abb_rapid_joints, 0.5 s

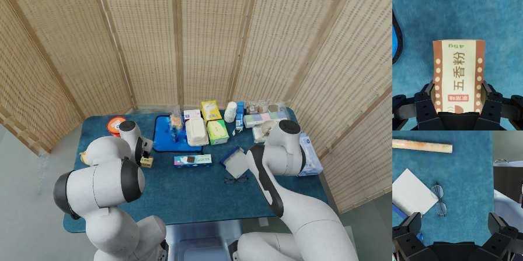R joints -1 -40 -1 -154 -1 113 44, 325 -260 295, -2 0 -100, -100 1 2, 85. L joints 36 5 -25 -147 5 151 61, 442 333 92, -1 0 -100, -99 16 1, 53. Camera -84 47 1225, 54 -1 -84, 3 -100 3
T_ROB_R: MoveAbsJ [-0.7,-40.3,-1.1,-154.3,-0.6,112.7,44.2], vmax, fine, tool0;
T_ROB_R: g_MoveTo 84.9;
T_ROB_L: MoveAbsJ [35.9,5.2,-24.6,-146.9,5.1,151.3,61.2], vmax, fine, tool0;
T_ROB_L: g_MoveTo 52.5;

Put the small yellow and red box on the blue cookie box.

T_ROB_L: MoveAbsJ [35.7,5.6,-24.8,-146.3,5.1,150.9,60.6], vmax, fine, tool0;
T_ROB_L: g_MoveTo 42.4;
